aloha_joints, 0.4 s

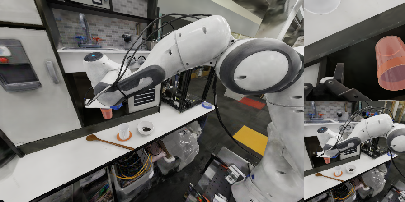R joints 28 35 -1 -81 -24 129 75, 720 305 201, 37 -19 -91, 57 82 7, 87. Camera 153 465 558, 66 -58 -48, -64 -77 5
[0.493, 0.611, -0.012, -1.421, -0.421, 2.243, 1.307, 1.00]

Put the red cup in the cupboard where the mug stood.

done
